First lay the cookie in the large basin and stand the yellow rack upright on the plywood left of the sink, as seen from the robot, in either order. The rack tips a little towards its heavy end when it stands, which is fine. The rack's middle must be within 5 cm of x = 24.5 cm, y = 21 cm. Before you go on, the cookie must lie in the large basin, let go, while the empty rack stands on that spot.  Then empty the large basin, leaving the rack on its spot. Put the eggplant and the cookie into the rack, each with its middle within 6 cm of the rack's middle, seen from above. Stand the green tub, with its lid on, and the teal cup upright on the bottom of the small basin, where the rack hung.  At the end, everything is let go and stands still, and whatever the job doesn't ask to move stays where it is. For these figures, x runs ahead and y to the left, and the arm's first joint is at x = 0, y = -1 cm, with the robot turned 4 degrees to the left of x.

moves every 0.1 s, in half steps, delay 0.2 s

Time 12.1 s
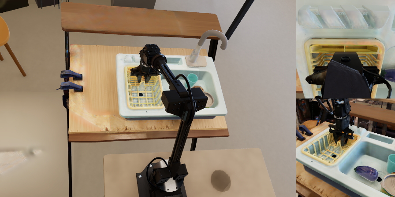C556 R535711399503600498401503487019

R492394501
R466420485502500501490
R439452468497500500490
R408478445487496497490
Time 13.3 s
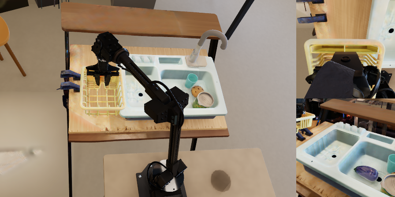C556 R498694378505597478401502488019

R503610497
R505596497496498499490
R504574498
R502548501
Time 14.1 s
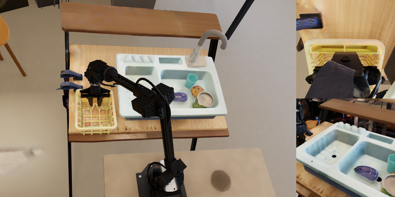C556 R495722375506597476401502486019

hold
R500496503
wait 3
R499498502500500500520
R502498501501500498520
R500498500500500500516
hold
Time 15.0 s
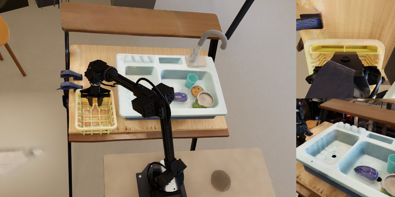C556 R495722376505597476401502486029

hold
hold
R499478504
R500458510
R509424520
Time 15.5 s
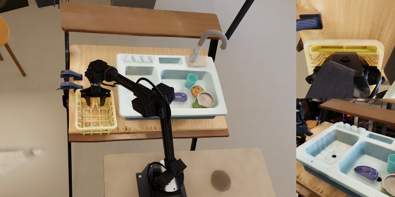C556 R495722376505597476401502486038

R518398528503500500500
R551404532507504501490
R584424527507508501490
R612454522510518498494
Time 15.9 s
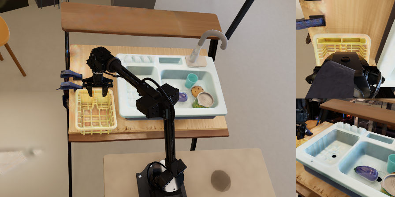C556 R497708379505597474401501487036

R625480515511526496500
R629492510511528496500
R629494510513530497500
R630494511513530497500
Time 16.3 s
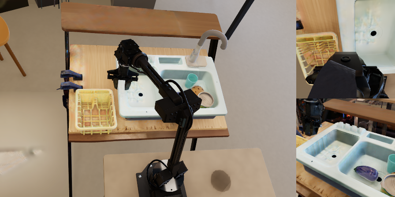C556 R518700382503598478400503499028

R632496510514530496500
R630496508512530495500
R629496507511530496500
R630498508511530496500
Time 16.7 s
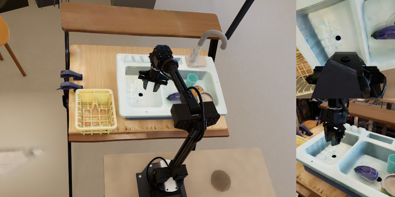C556 R543700384500599486402503519028

R631500507511530496500
R631500504511528496500
R628500504511530496500
R600506502505524497500
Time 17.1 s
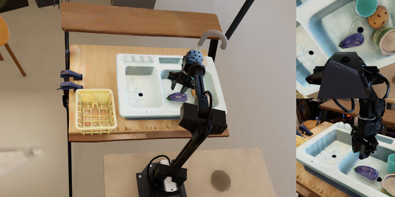C556 R568700385499600493407502537028

R574508504505518497500
R539510503503508500500
R512504502
R504500501
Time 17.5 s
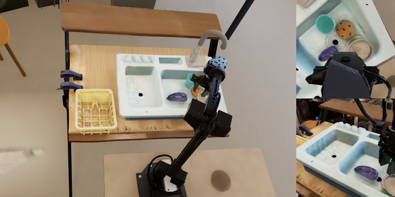C556 R585700385501600498413501550028

hold
hold
R503522500
R501540498497500500500
R498542496
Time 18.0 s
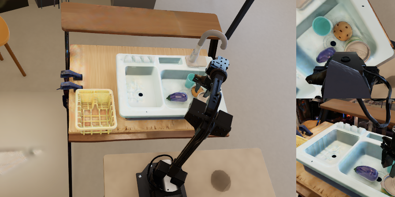C556 R587700386501600500413501550028

R498538496
R498522496
R500508497
R500504497498500499472
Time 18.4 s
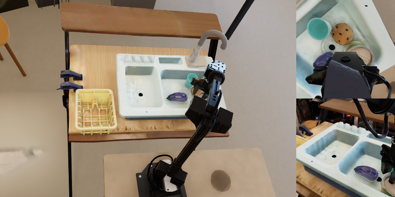C556 R587707386501600499413501550028

R500504497498500499472
R498504499500500500486
R496504499500500500493
R498504499498500499493
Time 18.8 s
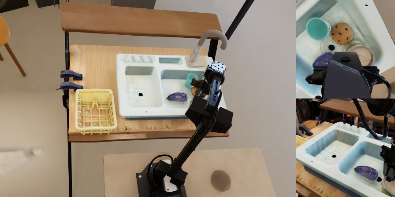C556 R587707386501600499413501550008

R500504497497500500493
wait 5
R503488503501500498493
R503474505
R505456507
R506440508
R498412512504500495493
R488388511
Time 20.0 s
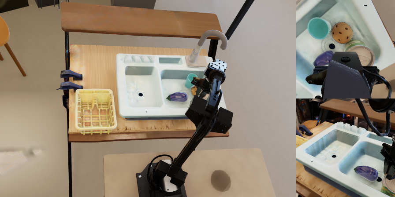C556 R587704386500600497413502550008

R449404505505494497493
R406436498505488497493
R375466491504480498493
R366484486501476498493
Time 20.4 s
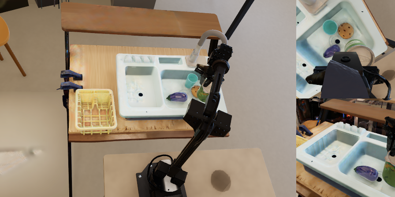C556 R582688388501600498413502550008

R363490484503476500493
R363490484504476498493
R366498483503474500493
R366504483503474500493
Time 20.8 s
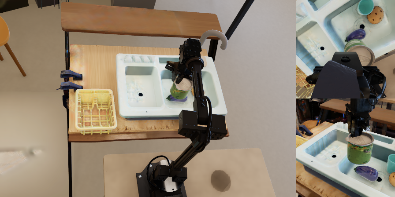C556 R556687385502600496408503539008

R398542486503484500493
R426578489503490500493
R466584491
R491568495
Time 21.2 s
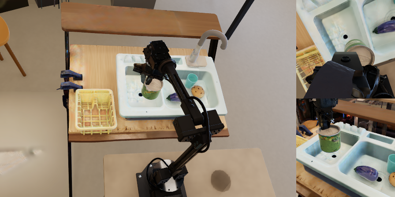C556 R533692383501600499404501527008

R498544499
R500528500
R500512503
hold
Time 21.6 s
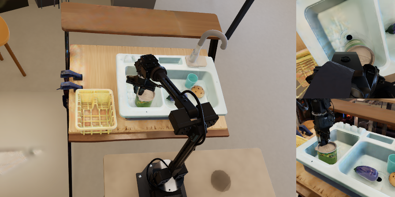C556 R531705382502600498403503526008

R500498503
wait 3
R500498503500502500515
R500498503500500500515
R499498502500500500511
hold
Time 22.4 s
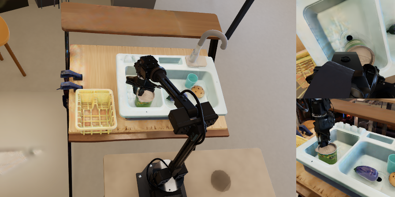C556 R530706382502600498404502526016

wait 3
R503476503
R506454505502498501500
R535448521504494501500
R559450533504490501500
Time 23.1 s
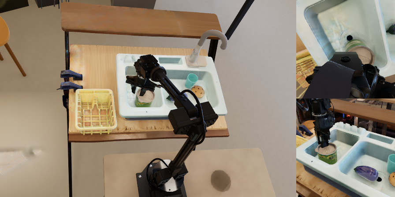C556 R530705382502600497404503526022

R589466542504488501500
R607484546503484503500
R613496549502486501500
R613500549500486500500
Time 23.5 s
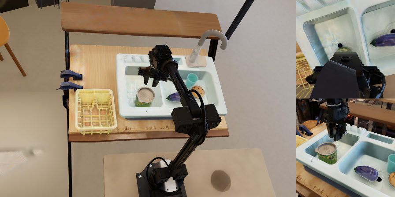C556 R542697389502600500401502515022

R613500546499484502500
R611502544499482502500
R607506543499484502500
R604510541499484502500
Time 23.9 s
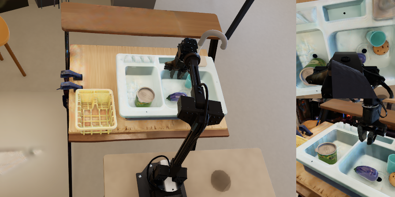C556 R565697399504600502400504499022

R572524528500488503534
R543538517499494504534
R516524508500496503520
R503506505
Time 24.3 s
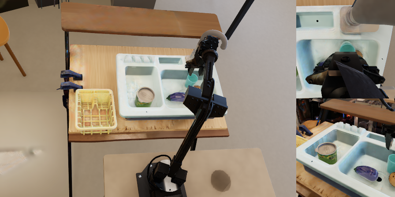C556 R583700405504600499401504488044

R497494503
R497494503
R497494503
R496494505
R497496503
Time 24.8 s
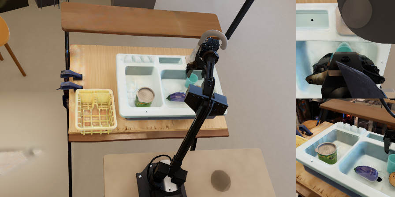C556 R584703406503600498401503487055

hold
hold
R493516499499500502500
R487534497497500500500
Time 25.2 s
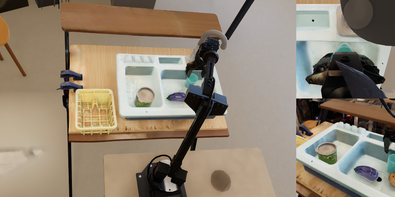C556 R584703406503600499401503487055

R491542495
R495544493
R495538496
R494530498
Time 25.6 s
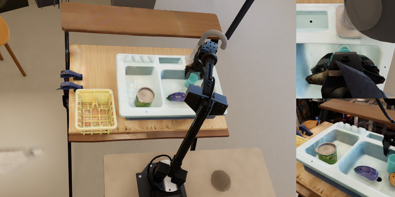C556 R584707406503600501401503487055

R497518497
R495510496
R497506497497500500469
R498504499499500502469
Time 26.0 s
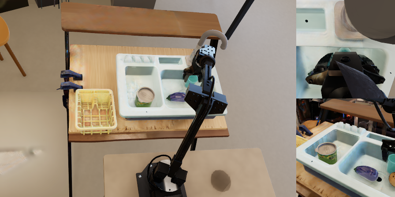C556 R584711406503600500401503487055

R497506497499498502482
R497506497497500500484
R496506499497500500484
R497504497499500502484
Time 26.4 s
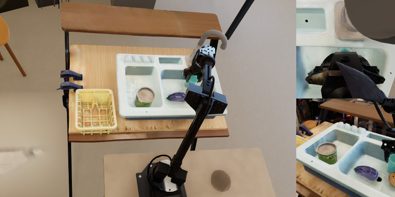C556 R583711406503600500401503487041

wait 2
R497504497
hold
R502488501
R505476504503500500490
R505462507
R505450504503500497490
R490418502
R474394500
R436400496507500495490
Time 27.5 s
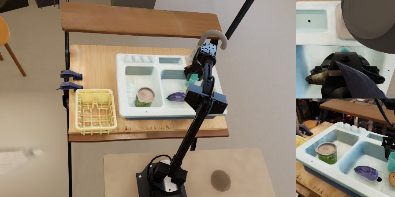C556 R583708406502600498401501487041

R403424493507500495490
R381458488504496498490
R376480484503496497490
R376494484
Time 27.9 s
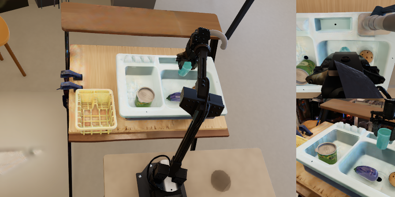C556 R568692406502600500401502489041

R378500485504494498490
R399534484503494497490
R418568490
R457574493
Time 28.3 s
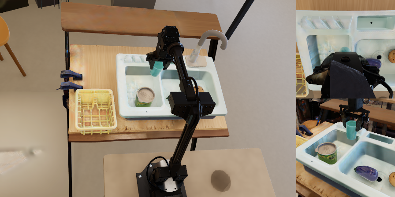C556 R542694402501600498401501488041

R484568497
R503548500
R510528503
R509510505
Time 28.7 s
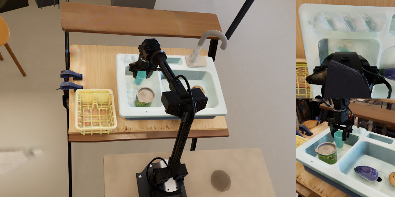C556 R533708401501600499401501486041

R508500506
R508498506
R508498506
R511500506
R509498508
R507500504
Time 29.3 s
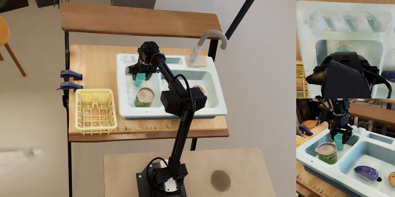C556 R533710401501600500401501486041

hold
R503498503
hold
hold
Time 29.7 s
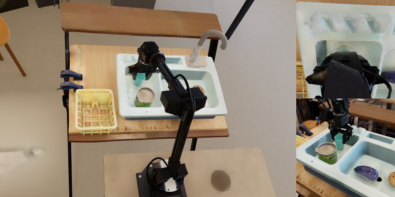C556 R533710401502600501401502485041

R503500500500500500514
R502498501499500502510
R500498500499500502506
hold
R500496500
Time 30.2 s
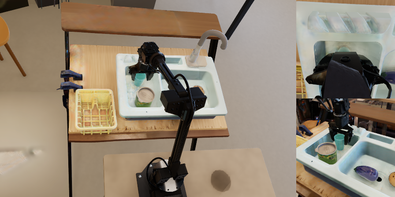C556 R533711401502600501401502485051

R499496502
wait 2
R498474499
R499450502
R511424499503500500500
R520404498506498502500
R542430490506470502500
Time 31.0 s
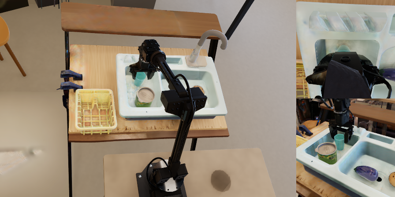C556 R534706401503600498401502486050

R560466484504444501500
R567486478500438500500
R572496476499436502500
R569496476500436500500
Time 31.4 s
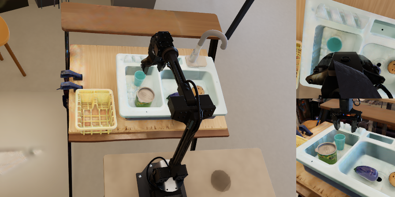C556 R542695399502600502410503457050

R569496476500438500500
R567496478500436503500
R569498476500436503500
R565508478502438501500
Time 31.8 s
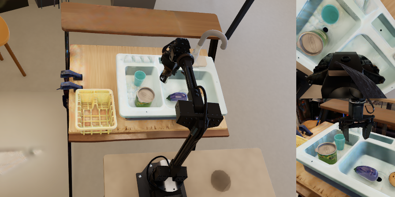C556 R556695394503600500443501418050

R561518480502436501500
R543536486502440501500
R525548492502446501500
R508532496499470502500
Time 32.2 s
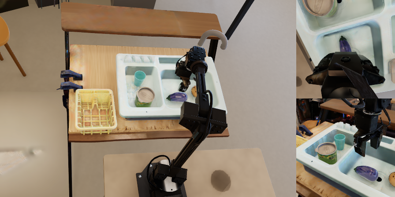C556 R569698390502600499491500400050

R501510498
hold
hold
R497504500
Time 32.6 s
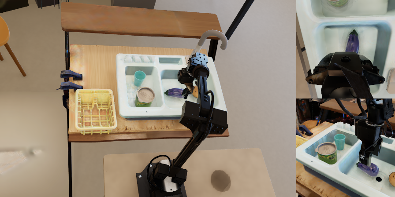C556 R571702389502600501509500400050

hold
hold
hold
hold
